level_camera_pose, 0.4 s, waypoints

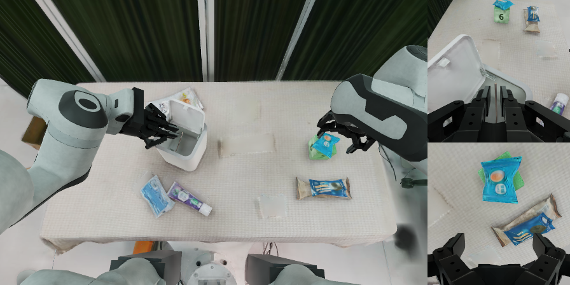R 368 683 275, -9 98 -15, 85 0 -53, 85. L -114 643 292, 73 68 7, 10 0 -99, 14. Camera 876, 1 93 37, 100 -1 0
R592671319491598485585500447085 L471661323573568507510500401014

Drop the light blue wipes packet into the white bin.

L458660313573567487482500402061
